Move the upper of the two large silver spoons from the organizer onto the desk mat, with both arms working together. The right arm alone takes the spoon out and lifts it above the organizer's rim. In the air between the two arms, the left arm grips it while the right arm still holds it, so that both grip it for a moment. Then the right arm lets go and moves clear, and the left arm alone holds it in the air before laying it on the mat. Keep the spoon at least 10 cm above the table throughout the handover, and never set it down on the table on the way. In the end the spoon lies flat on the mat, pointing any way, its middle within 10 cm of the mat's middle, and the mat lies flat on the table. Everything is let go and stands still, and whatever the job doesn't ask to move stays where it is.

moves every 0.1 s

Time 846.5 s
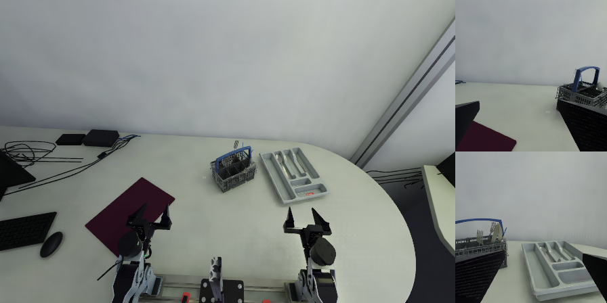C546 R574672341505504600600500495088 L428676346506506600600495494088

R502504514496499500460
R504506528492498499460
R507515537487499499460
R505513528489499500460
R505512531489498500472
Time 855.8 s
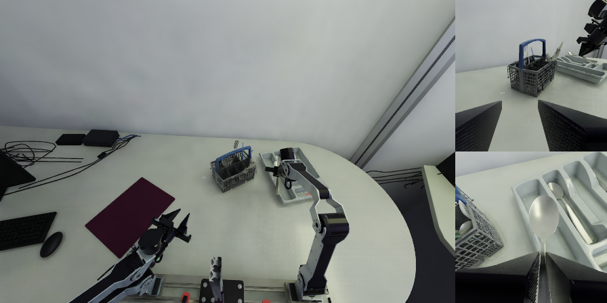C546 R565692398503582557598509481007 L457681340539526589591506458041

R486494479502505499494 L512502498498504502500
R484495475502508500494 L515502498497505502500
R478494468501508500494 L518503497497506502500
R484494479501504500494 L512502498498504501500
R483495480501504500494 L512502498498504502500
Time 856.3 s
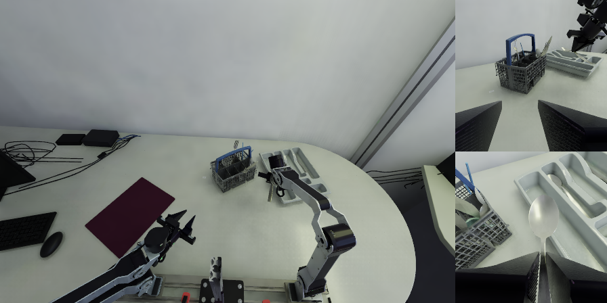C546 R557690388511581557595509469007 L463682338544530585587508452041

R481496476501508500494 L515502497497505502500
R473495471501508500494 L518502497497506502500
R482496481501504500494 L512502498498504501500
R481496483501504500494 L512502498498504502500
R479496479501508500494 L515502497497506502500
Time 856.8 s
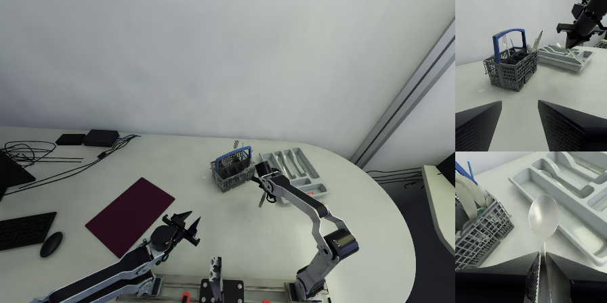C546 R548690377520581556589510455007 L469683337549534580583508445041

R469496475500507500494 L518502497497507502500
R479496485500504500494 L512502498498504501500
R479496487500504501494 L513502497498504502500
R475496485501508502494 L516502497498506502500
R466497480500507501494 L519502497497507502500
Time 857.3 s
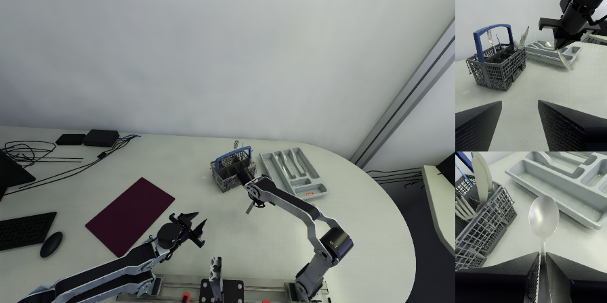C546 R536689368525581552581512442007 L476683336555539574578508438041

R477498488500504500494 L512502498498504502500
R477498489500504500494 L512502498498504502500
R474497485501508501494 L515502497498506502500
R465498481500507501494 L519502496497507503500
R476498489500504501494 L512502497498504502500
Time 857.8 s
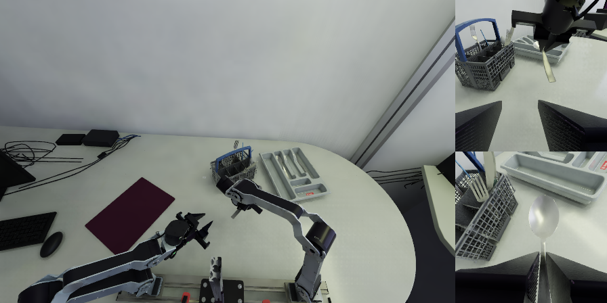C546 R524688360530582549573513433007 L482684335559543569573508432041

R477498490500504500494 L513503497498504502500
R474497486501508501494 L515503497498506502500
R466498482500507501494 L518503496497507502500
R476499489500504501494 L512502498498504502500
R489499497 L513506505
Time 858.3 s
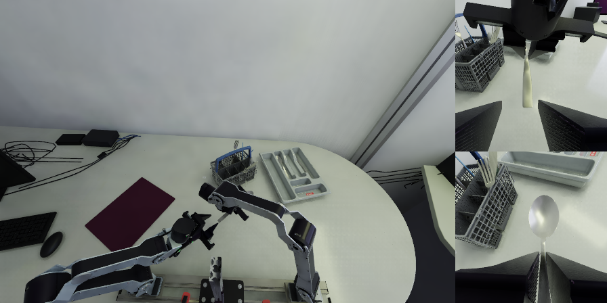C546 R513688354534582546565515425007 L488685334562546563568508427041

R498499500 L514509511
L513512512
L508510508
L506508507
L506506507
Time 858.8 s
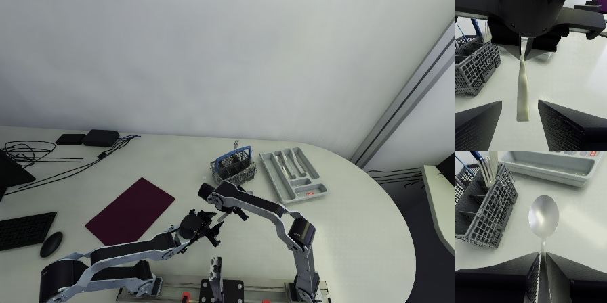C546 R512687354534582546565515425007 L493688337563547562567508426041

L506506507
L506506506
L505505506
L505505506
L505505506
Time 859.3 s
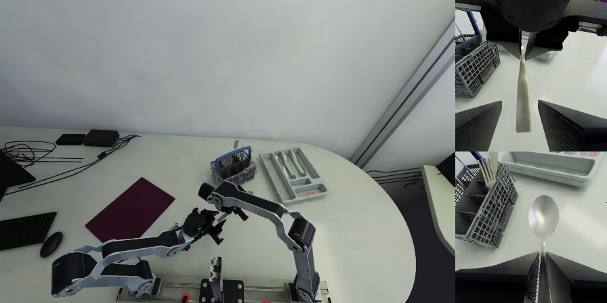C546 R512687354534582546565515425007 L495691340563547562567508426041

L504504504
L502502502
hold
hold
hold
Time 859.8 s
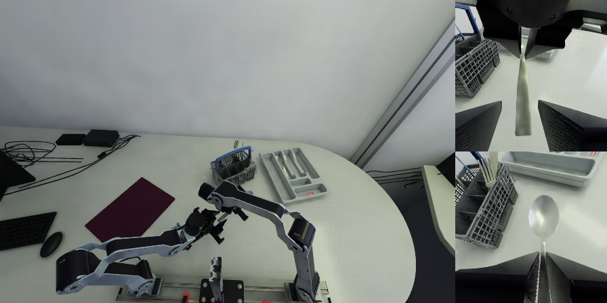C546 R512687354534582546565515425007 L496691340563548562567508426041

L502501500500500500460
L504502498500500500460
L503502498500500500476
L501502500500500500486
L499502501500499500486
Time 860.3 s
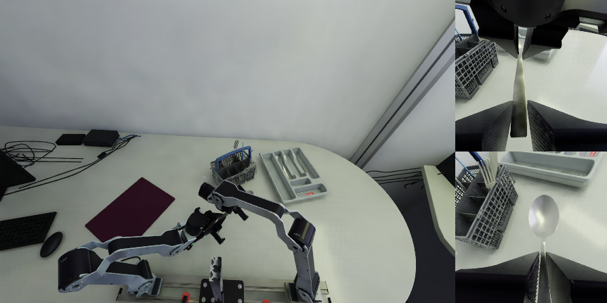C546 R513687354534582546564515425007 L497691340563547561566508425016

L499501500500499500486
hold
hold
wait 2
R500500500500500500524
R500500500500500500524
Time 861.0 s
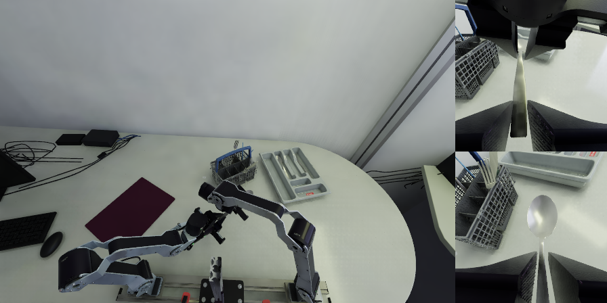C546 R513687354534582546564515425020 L497691340563547562567508426016

R498497498500500500517
R497494496
R493486493
R490479489
R500483491499497503500 L486500500500497500490
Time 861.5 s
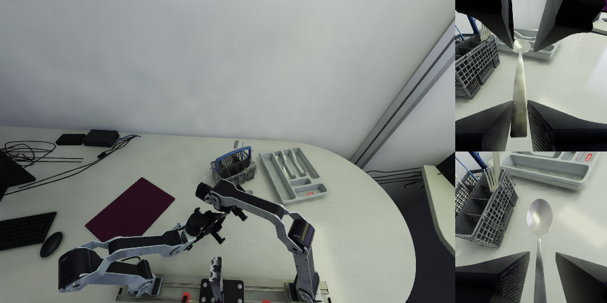C546 R511682351534582546565515425029 L496692340563547562567508426016

R512491495497495506500 L470500501500493500490
R517495497497497506500 L470499500500493500490
R518495498497498505500 L468496501500492499490
R516496496497497505500 L464496501500491499490
R518496497497498506500 L461495502501490499490
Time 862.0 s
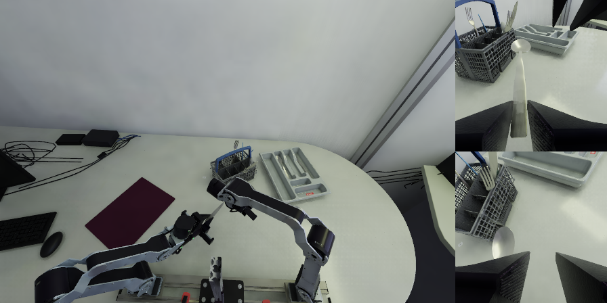C546 R517679349524587542569516429029 L481693340554549568575508435015

R517496497497498506500 L460496502501490499490
R516496498498498506500 L460496502501490499490
R515496497498497505500 L460496502501490499490
R514497497498498505500 L461496501501490498490
R512497498498498504500 L460496502501490498490
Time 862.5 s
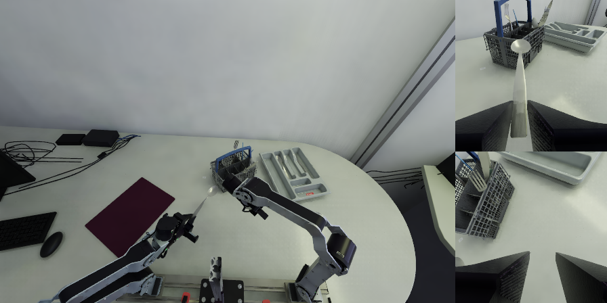C546 R524678348515591539571518432029 L462693341542550575585507448016

R512497498498498504500 L460497502502491499490
R511497498498498504500 L459497502502490499490
R511497499498498504500 L458499502501489499490
R509498499499498504500 L458499502502489500490
R509498499499499504500 L458500502502488500490
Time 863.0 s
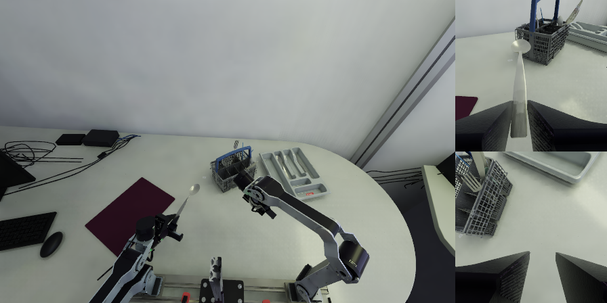C546 R529677347508593536572520434029 L444694342532550581591506460016

R508498498499499503500 L457502502501488500490
R508498499499499503500 L457503502500488500490
R507498499499498503500 L455505501500487500490
R507498499499499503500 L456507500499487500490
R507498499 L456509500498487500490
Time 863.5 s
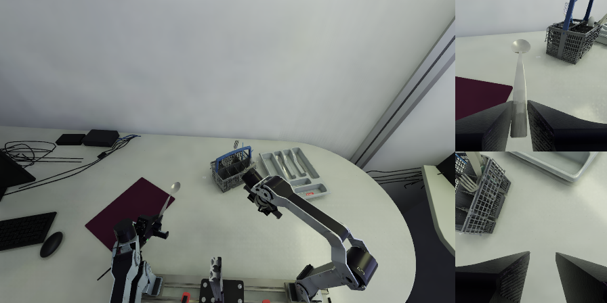C546 R532676346504594534573521435029 L427696343520549585596507473016

R506498500499499502500 L458510500498488500490
R505499499499498502500 L458512499498489499490
R506499499499499502500 L460513498497489498490
R506499499499499502500 L460514498497488498490
R505499499 L461514498498490498490
